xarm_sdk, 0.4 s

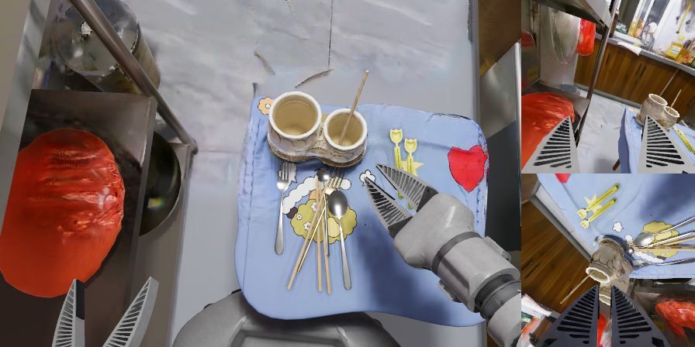R 529 -118 192, 65 44 -62, -73 57 -37, 19. L 333 257 230, 92 -1 -38, 11 -95 30, 119. Camera 374 3 857, 22 9 -97, 9 -99 -7
right.set_servo_cartesian([529.0, -117.5, 191.8, -149.3, 44.1, -105.6])
right.set_gripper_position(138)
left.set_servo_cartesian([332.6, 257.3, 230.0, 141.9, -61.0, 41.2])
left.set_gripper_position(844)

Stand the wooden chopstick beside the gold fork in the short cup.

right.set_servo_cartesian([489.8, -103.5, 179.4, -143.2, 28.9, -92.9])
right.set_gripper_position(139)
